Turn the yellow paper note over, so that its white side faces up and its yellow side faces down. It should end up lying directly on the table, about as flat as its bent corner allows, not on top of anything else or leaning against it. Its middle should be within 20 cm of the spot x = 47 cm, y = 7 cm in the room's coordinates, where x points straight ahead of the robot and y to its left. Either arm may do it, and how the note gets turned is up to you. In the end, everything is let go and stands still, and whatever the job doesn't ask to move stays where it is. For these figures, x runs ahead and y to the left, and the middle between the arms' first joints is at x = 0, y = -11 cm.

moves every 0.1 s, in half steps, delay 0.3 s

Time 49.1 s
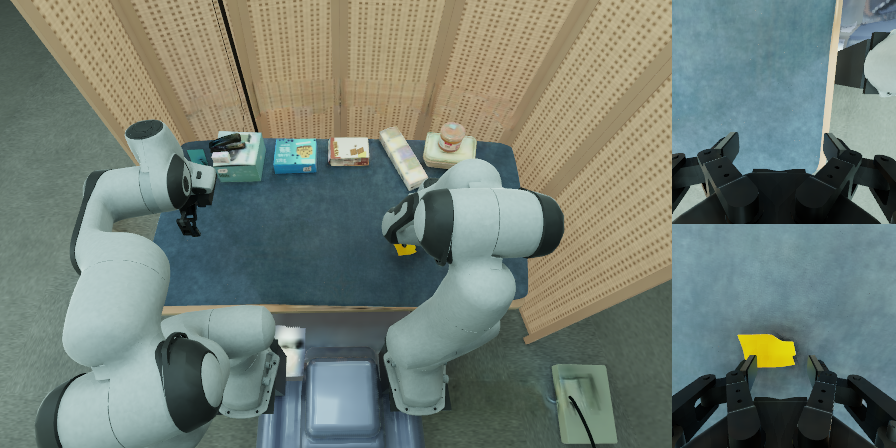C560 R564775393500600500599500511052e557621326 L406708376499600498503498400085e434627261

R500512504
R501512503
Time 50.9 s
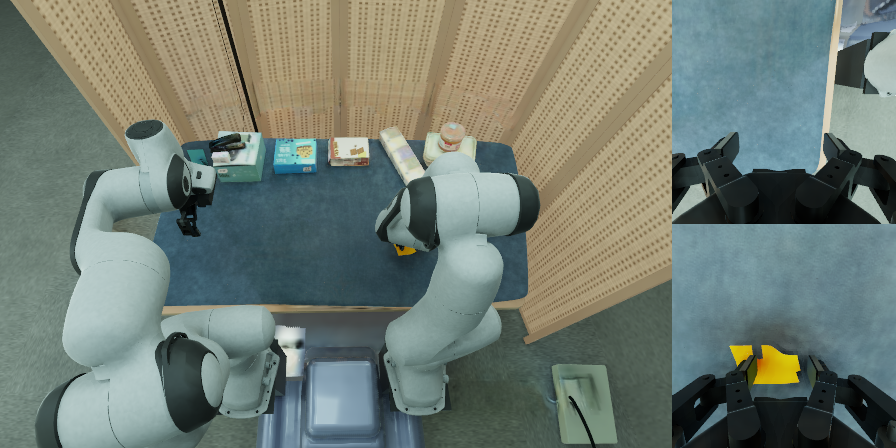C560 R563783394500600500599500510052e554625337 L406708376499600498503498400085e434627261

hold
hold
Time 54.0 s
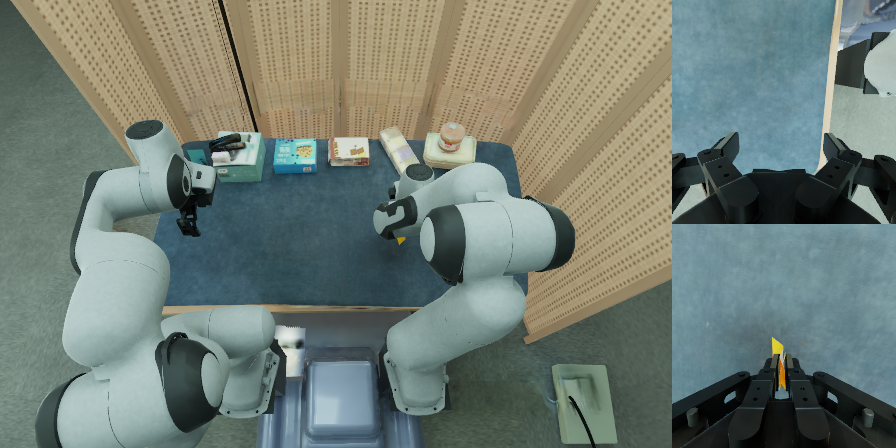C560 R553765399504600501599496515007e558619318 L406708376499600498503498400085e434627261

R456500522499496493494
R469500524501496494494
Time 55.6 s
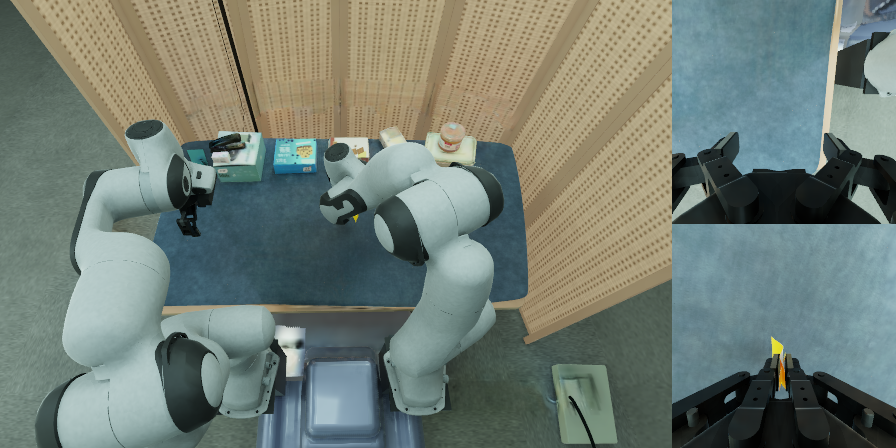C560 R513763420520598507592479533007e541626335 L406708376499600498503498400085e434627261

R456502522502496492494
R467502523502496492494
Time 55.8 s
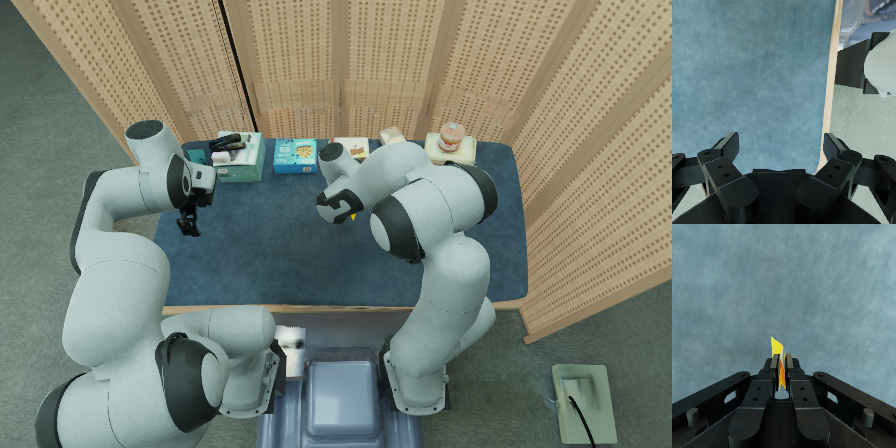C560 R511763422521597509591477535007e538627336 L406708376499600498503498400085e434627261

R460502531505490491494
R433504539506488489494
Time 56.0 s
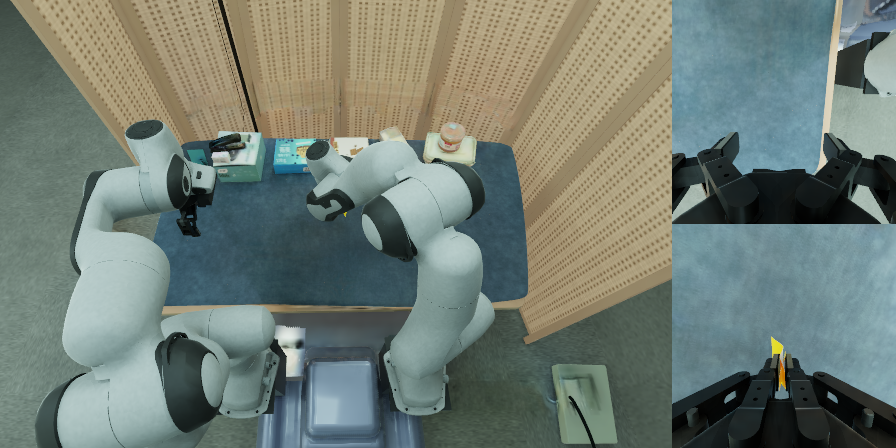C560 R505763425523597510589475537007e536629338 L406708376499600498503498400085e434627261

R456506522503496490494
R467504523505494491494
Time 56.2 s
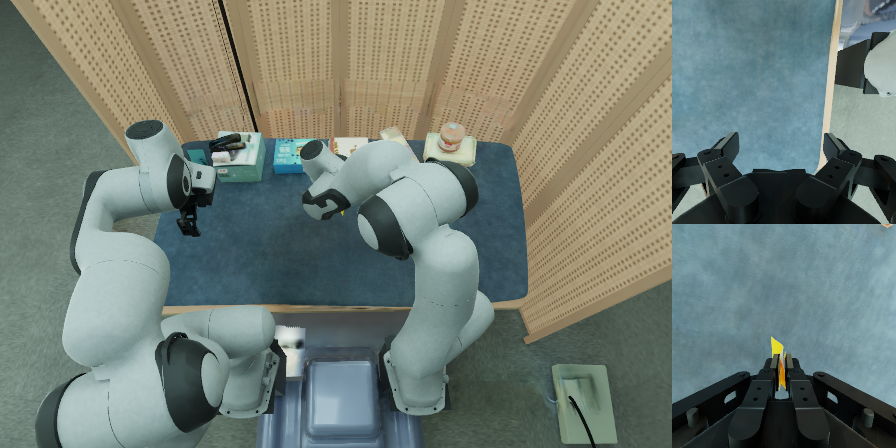C560 R501763428525596512588472539007e533631340 L406708376499600498503498400085e434627261

R461506529507486488494
R434514532509484484494
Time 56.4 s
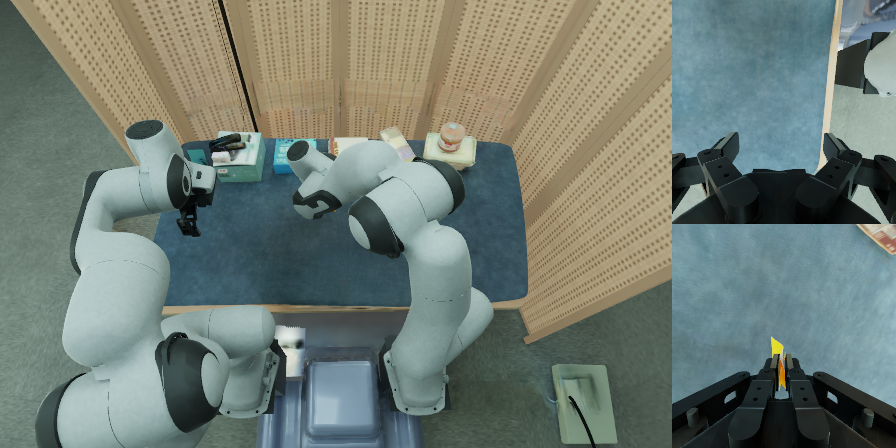C560 R493764430528595514585469542007e529634342 L406708376499600498503498400085e434627261

R439528516510484482494
R458530506512480482494
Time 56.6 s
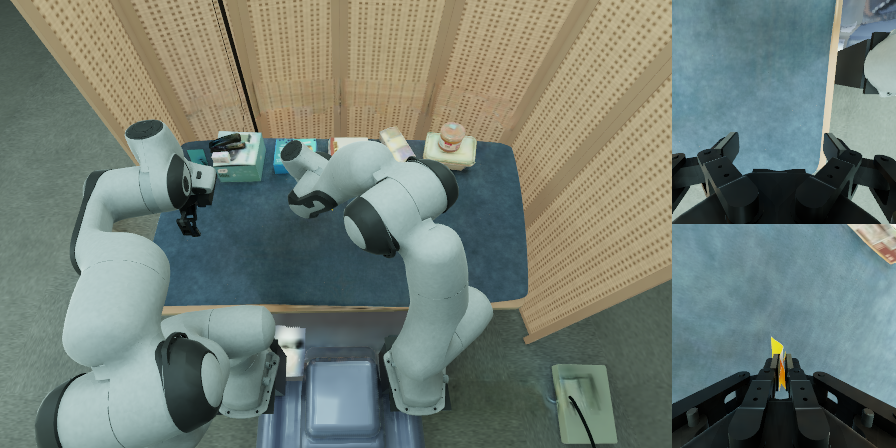C560 R492764432529594515584467543007e528635343 L406708376499600498503498400085e434627261

R476532494510488490494
R478530490506496497494
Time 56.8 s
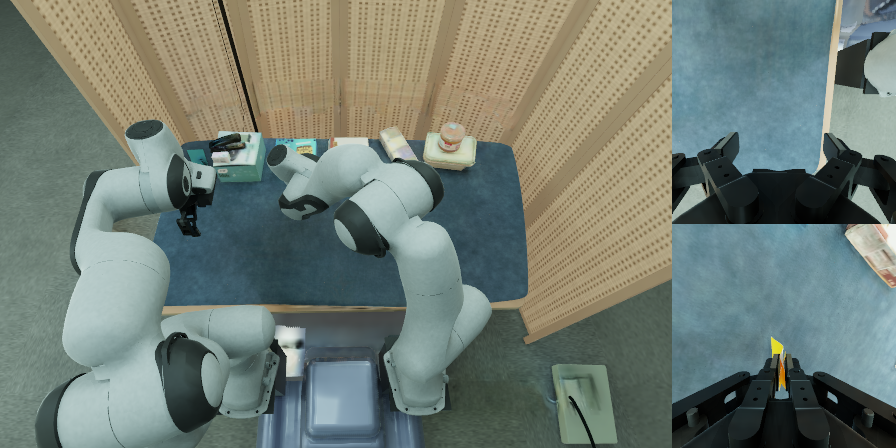C560 R483767435534592521578460549007e522640345 L406708376499600498503498400085e434627261

R488516498
R491510500
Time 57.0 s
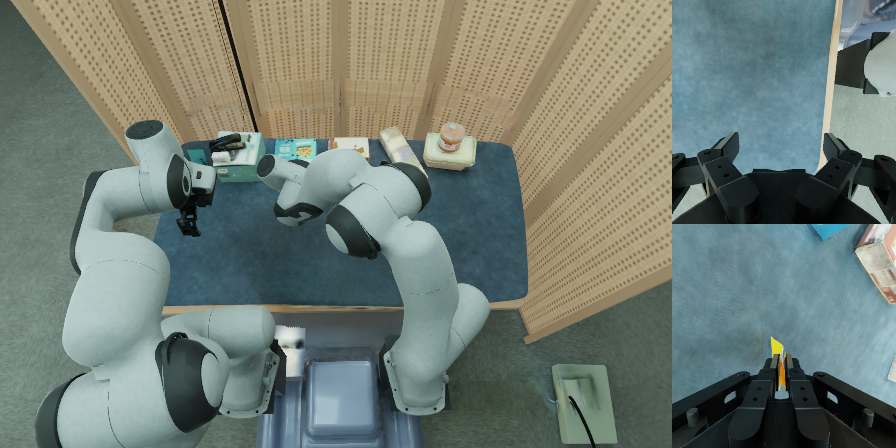C560 R479770434537589526572454552007e518643346 L406708376499600498503498400085e434627261

R489512496
R486516492
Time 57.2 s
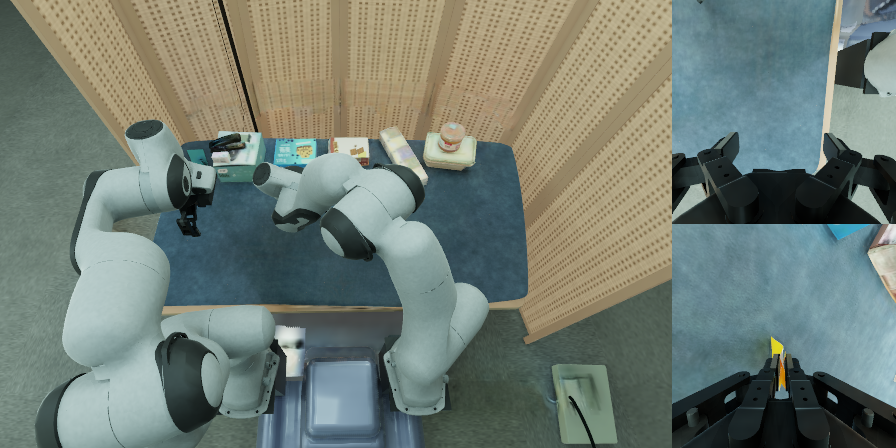C560 R477773433537589527571454553007e516644346 L406708376499600498503498400085e434627261

R489510499
R493506501
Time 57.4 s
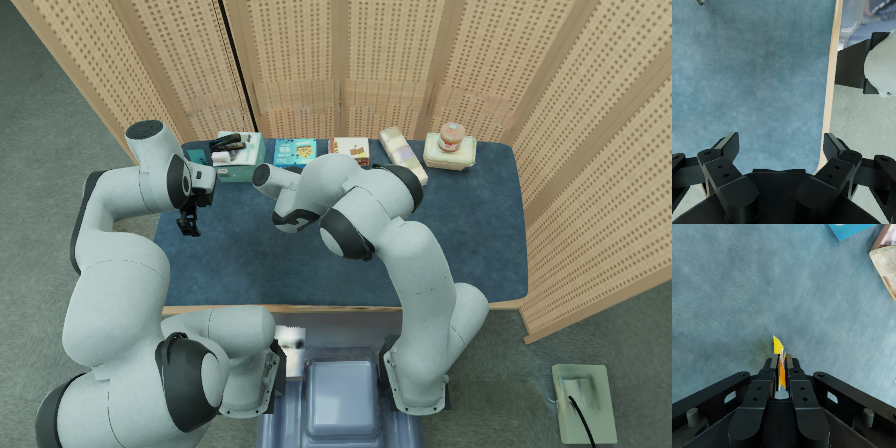C560 R477774433537589528571454552007e516645346 L406708376499600498503498400085e434627261

R494506499
R490510497
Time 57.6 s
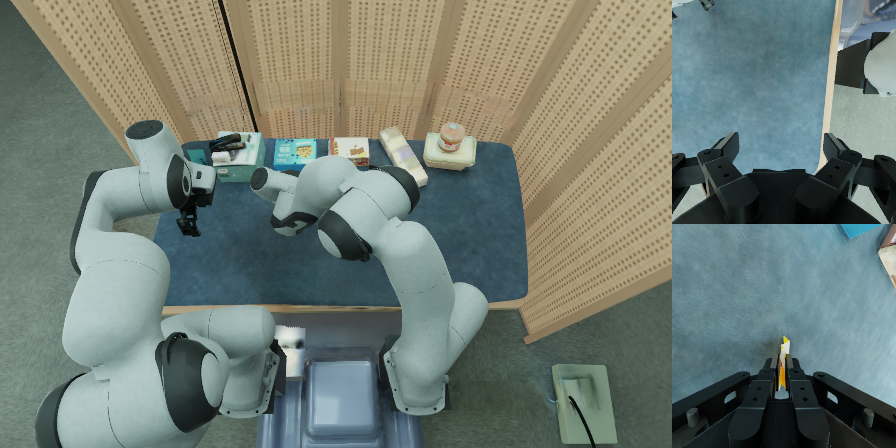C560 R475776431537589528571453553007e514646346 L406708376499600498503498400085e434627261

R489510499
R493506501
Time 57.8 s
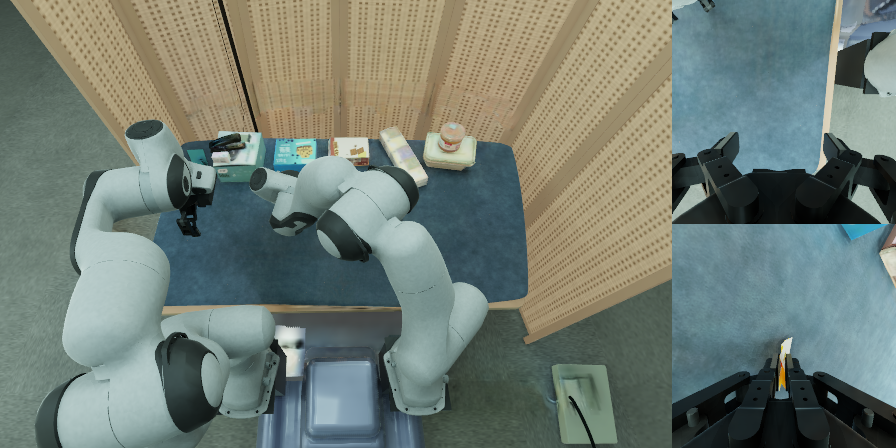C560 R475776431537589528571453552007e514646346 L406708376499600498503498400085e434627261

hold
hold
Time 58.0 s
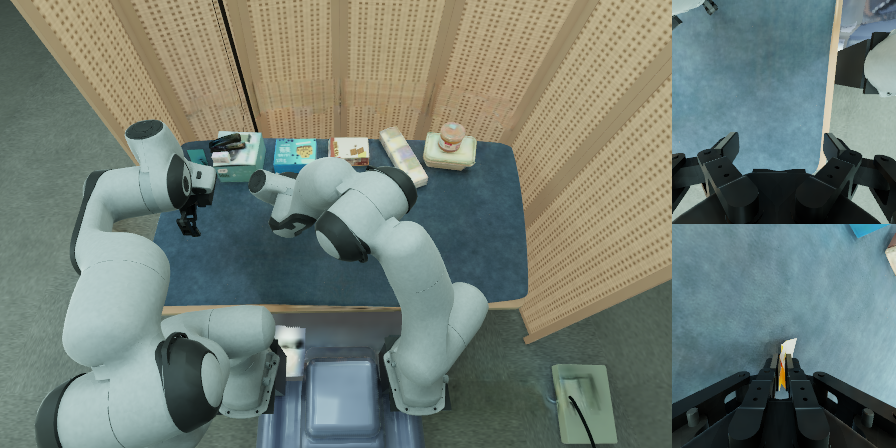C560 R473778430537589528571454552007e513647347 L406708376499600498503498400085e434627261

R498498504
R498498504
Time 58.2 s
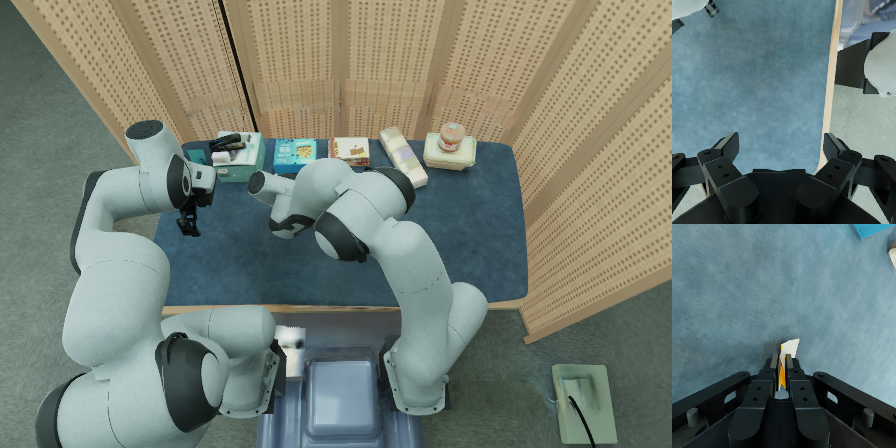C560 R473779430537589528571453552007e513647347 L406708376499600498503498400085e434627261

hold
hold
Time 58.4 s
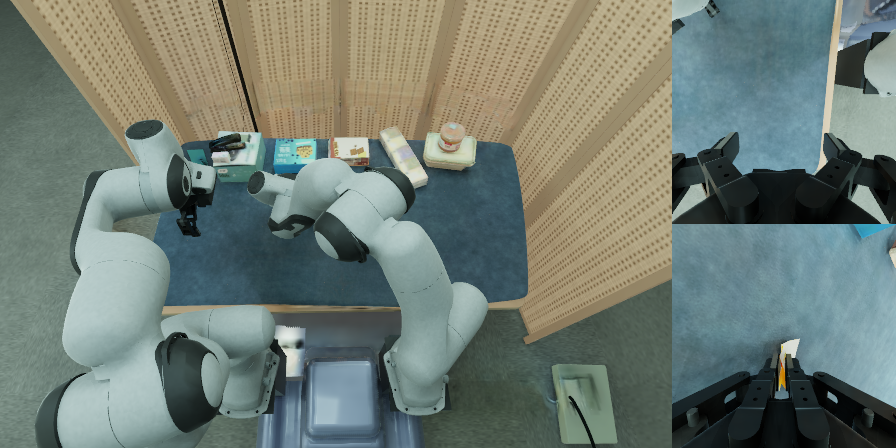C560 R473779430537588528571453552007e513647347 L406708376499600498503498400085e434627261

hold
hold
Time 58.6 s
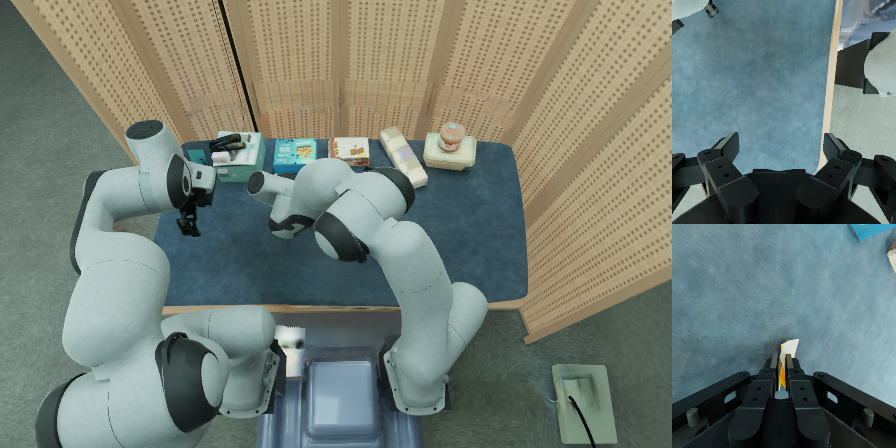C560 R473778430537588528571453552007e513647347 L406708376499600498503498400085e434627261

R498496499500500500540
R496494495500500500540
R490490492500502500540
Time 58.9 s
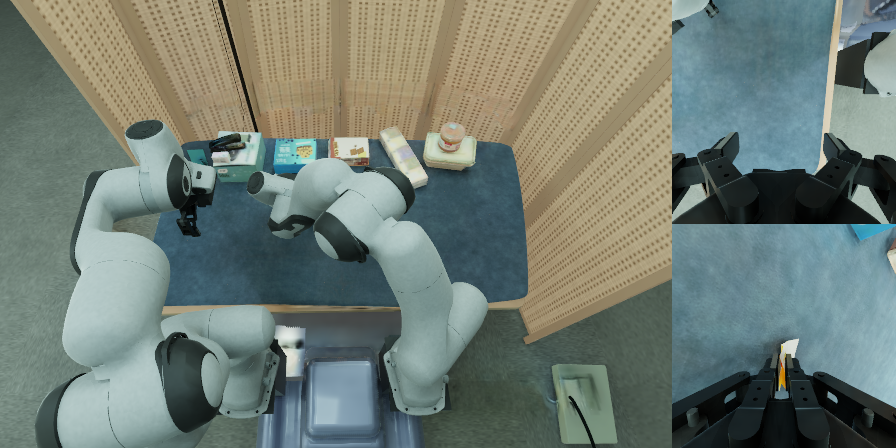C560 R473779430537588528571453552007e512647347 L406708376499600498503498400085e434627261

R488488489498502499540
R483486486496500503540
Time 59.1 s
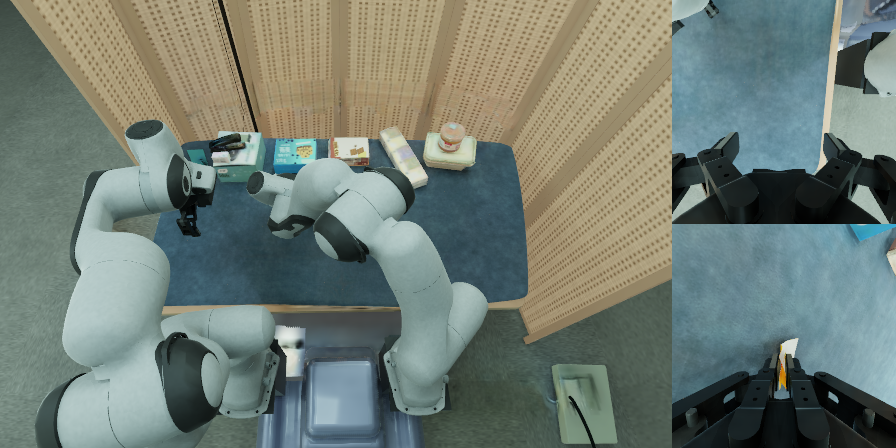C560 R472778430538588529571453552013e512647346 L406708376499600498503498400085e434627261

R480486482494500506540
R478484479492500510540
